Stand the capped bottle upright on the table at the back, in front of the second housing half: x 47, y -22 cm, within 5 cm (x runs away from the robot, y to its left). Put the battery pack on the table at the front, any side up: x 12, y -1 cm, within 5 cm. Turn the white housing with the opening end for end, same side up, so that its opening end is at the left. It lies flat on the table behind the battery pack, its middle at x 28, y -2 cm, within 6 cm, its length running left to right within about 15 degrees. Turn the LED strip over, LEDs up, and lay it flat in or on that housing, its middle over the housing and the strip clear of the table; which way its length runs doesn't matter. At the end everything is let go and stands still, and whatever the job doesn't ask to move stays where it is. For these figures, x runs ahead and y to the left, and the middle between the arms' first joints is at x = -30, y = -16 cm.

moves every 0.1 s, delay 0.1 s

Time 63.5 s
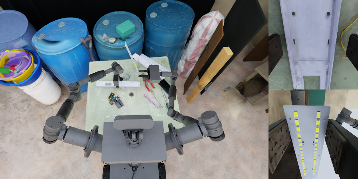C563 R513771425400492496504500400038e573769339 L464825434500600501498501400071e396734372

L463459496506500500500
L458463493507499500500
L455466492507499500500
L454467492507500501500
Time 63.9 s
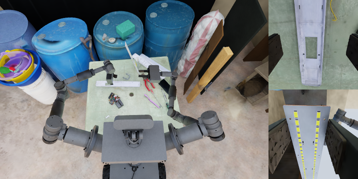C563 R513771425400492496504500400038e573769339 L448808431500599511498511401071e375728369

L454468492507500501504
L454468492507500500500
L453469492508499500500
L452470491508499500500
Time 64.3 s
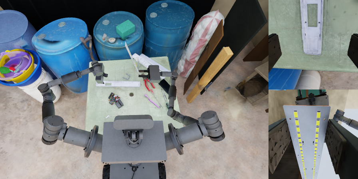C563 R513771425400492496504500400038e573769339 L430794427500598522498522402074e354722361

L452471491507500500500
L452471491507500501500
L452471491508499501500
L452471491508499500500
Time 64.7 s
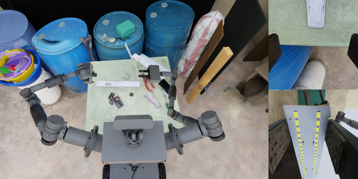C563 R513771425400492496504500400038e573769339 L411781422499595532498532405074e336714347

L451472490508500500500
L451472490508500500500
L451472489507499501500
L451472489507499501500
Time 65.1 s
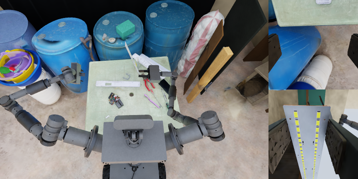C563 R513771425400492496504500400038e573769339 L391769418499590544498544410074e323702329

L471485494504500500500
L489498497
hold
hold
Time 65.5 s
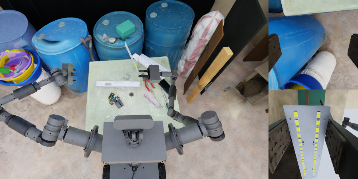C563 R513771425400492496504500400038e573769339 L384765416498588547498547412074e318694319

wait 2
R494503499499499498500e500499501
R478513497496495491500e499497505
R461528495494492481500e499494510
R452542493493490471500e498492514
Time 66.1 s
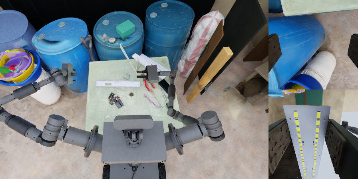C563 R504777424401506490509494401038e573767341 L384765416499588547498547412074e318694319

R454556492494491463500e498489517
R467566496497494458500e499488519
R485571503501497456490e499487519
R506568513506500456490e500486519
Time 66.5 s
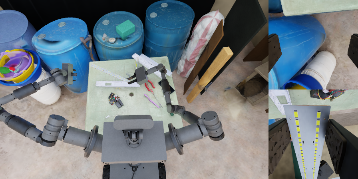C563 R490804422423560481510482402038e572763348 L384765416499588547498547412074e318694319

R521557523510502460504e500487518
R529543529511504467500e501489515
R527527527510504475490e500491512
R518513518507502485490e500494507
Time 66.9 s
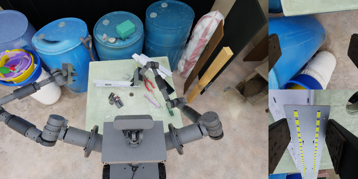C563 R500824432461592496499495400038e572759354 L384765416499588547498547412074e318694319

R507504508503500494504e500498503
R502501502
R500500500500500500490
hold
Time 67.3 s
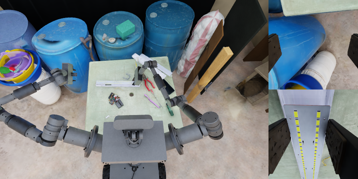C563 R502825434466594498498498400038e572757356 L384765416499588547498547412074e318694319

R500500500500500500504
R501502500
R501503501500500499490
R502503501
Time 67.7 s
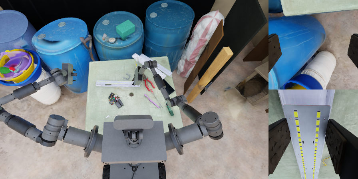C563 R502826434466594498498498400038e572757356 L384765416499588547498547412074e318694319

R501502500500500499504
R501502500
R502503501500500498490
R502504501
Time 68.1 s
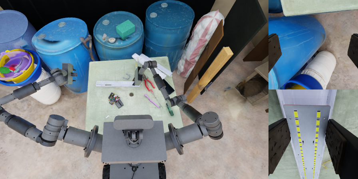C563 R503827434468595498498498400038e572757356 L384765416499588547498547412074e318694319

R501502501500500499504
R500502500
R500503500500500499490
R500504500
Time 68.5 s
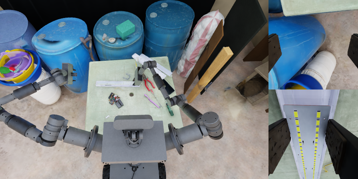C563 R503828435469595498498498400038e572756357 L384765416499588547498547412074e318694319

R500502500500500500504
hold
R500500500500500500490
hold
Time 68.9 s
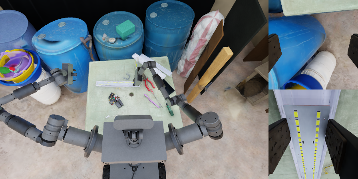C563 R503829435470595498498498400038e571756357 L384765416499588547498547412074e318694319

R500500500500500500504
R500500500500500500514
R500500500500500500510
hold
